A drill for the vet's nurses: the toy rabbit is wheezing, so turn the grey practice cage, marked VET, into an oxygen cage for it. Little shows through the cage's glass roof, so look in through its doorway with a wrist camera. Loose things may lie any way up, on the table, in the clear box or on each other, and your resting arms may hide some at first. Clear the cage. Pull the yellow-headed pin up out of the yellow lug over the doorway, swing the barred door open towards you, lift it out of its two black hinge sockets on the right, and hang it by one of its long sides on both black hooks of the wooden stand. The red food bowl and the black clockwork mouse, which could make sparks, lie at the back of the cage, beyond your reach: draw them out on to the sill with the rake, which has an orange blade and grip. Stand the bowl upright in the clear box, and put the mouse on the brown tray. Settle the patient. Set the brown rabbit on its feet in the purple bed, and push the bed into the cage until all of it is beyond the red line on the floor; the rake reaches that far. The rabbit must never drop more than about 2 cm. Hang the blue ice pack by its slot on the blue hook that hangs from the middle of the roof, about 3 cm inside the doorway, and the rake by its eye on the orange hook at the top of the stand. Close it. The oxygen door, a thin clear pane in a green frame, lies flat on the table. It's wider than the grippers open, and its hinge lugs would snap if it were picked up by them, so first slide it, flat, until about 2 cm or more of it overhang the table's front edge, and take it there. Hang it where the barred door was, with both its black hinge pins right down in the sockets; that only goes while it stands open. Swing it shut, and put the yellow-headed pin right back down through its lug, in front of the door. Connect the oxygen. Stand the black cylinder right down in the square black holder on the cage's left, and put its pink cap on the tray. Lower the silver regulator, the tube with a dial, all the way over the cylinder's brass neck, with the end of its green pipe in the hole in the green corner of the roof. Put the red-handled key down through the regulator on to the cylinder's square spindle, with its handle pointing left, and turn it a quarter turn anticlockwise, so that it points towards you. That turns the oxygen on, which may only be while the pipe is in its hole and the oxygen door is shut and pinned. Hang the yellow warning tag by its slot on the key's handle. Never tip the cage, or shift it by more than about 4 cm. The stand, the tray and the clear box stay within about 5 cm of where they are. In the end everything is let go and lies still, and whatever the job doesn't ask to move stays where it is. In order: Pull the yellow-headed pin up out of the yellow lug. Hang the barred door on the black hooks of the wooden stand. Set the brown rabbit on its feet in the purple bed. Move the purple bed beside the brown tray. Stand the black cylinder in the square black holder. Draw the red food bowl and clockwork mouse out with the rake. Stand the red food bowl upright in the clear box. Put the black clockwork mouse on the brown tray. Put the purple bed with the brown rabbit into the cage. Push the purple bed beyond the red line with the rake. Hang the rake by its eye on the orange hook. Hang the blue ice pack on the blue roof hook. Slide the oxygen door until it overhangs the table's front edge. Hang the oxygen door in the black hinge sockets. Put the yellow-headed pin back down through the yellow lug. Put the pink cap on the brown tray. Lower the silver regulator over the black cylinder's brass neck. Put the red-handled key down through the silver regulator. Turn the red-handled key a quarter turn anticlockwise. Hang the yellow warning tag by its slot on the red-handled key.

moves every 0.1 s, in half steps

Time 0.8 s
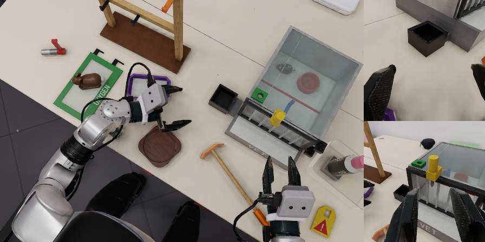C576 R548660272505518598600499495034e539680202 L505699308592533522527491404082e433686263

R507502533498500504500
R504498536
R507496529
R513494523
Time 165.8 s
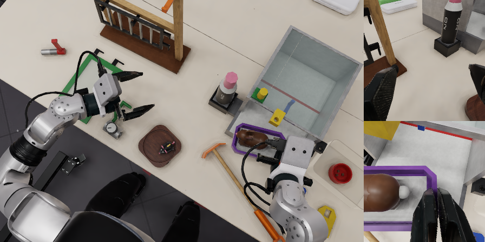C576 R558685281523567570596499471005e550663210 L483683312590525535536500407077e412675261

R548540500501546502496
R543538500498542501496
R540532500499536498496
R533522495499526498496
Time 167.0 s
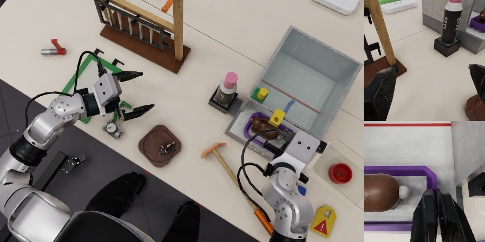C576 R566696284538568563585500448005e546670214 L483683312590525535536500407077e412675261

R512502497
R512500497499504498514
R511500495499504498509
R513502494499504498506
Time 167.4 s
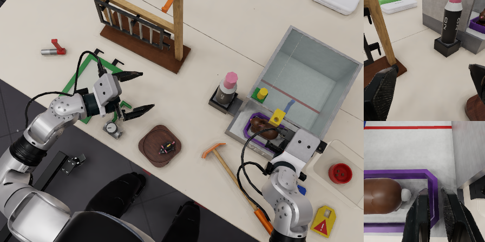C576 R566696285539567564585500448014e546670215 L483683312590525535536500407077e412675261

R513506491
R513504491
R512506490
R512506490
R511506491
R511506491
R511506491
R511506491
R511506491
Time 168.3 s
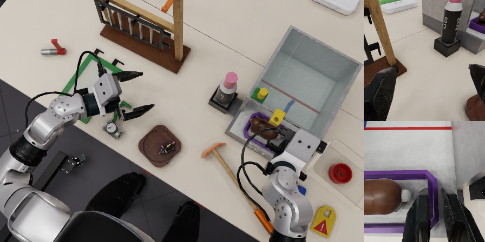C576 R566696285539567564585500448014e546670215 L483683312590525535536500407077e412675261

R511506491
R509504492
R507502496
R505502497
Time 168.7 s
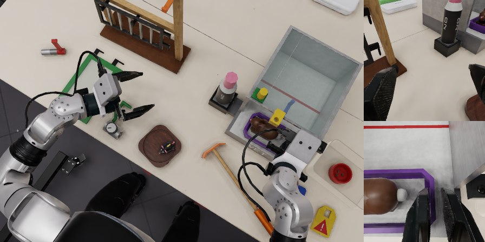C576 R567696284539567563585500447014e546670214 L483683312590525535536500407077e412675261

R505502497
R503500498
R503500498
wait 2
R491482482
R480466465
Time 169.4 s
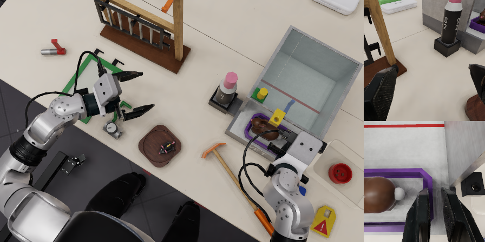C576 R567695282541567561584498446014e546670213 L483683312590525535536500407077e412675261

R467454450504488502528
R463454443507478503528
R468464444510466501517
R468474454514458503500
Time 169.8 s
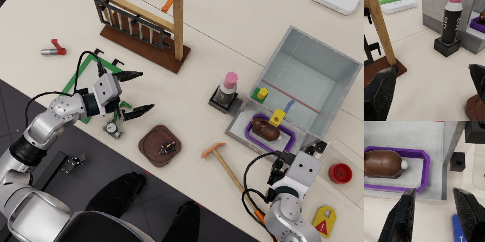C576 R562689272532566568590501457041e548668202 L483683312590525535536500407077e412675261

R474480457516454502500
R484480458516456499500
R486480457517456496500
R487480458518456495500
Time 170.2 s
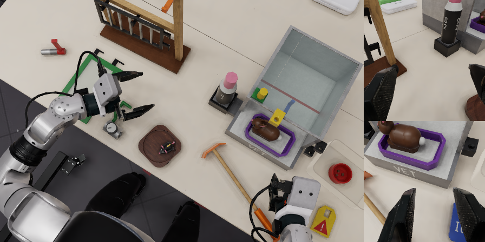C576 R558689264513562577598505480042e546666189 L483683312590525535536500407077e412675261

R488484460521456496500
R488486460521456496500
R490494459520456494500
R492502455518456495500
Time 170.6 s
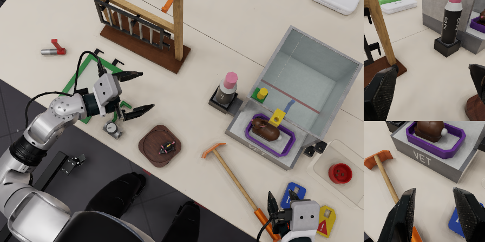C576 R555688255488553584599506510042e541663177 L483683312590525535536500407077e412675261

R491514453517456496500
R490522449515456497500
R489528450512460497500
R488530453509466499500
